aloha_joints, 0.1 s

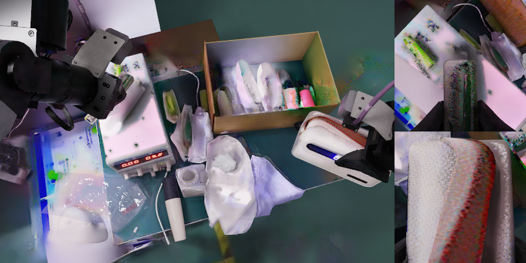R joints -18 103 87 -77 -29 -85, 327 -252 169, 10 47 -88, 92 -38 -10, 70. L joints -3 94 88 -60 10 20, 385 179 224, 40 -20 -89, -43 -90 0, 27. Camera 149 -4 660, 36 6 -93, 7 -100 -3
[-0.054, 1.632, 1.540, -1.043, 0.179, 0.353, 0.31, -0.312, 1.790, 1.519, -1.352, -0.498, -1.481, 0.79]

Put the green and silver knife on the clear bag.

[-0.054, 1.632, 1.540, -1.042, 0.178, 0.353, 0.00, -0.318, 1.746, 1.549, -1.344, -0.515, -1.487, 0.33]
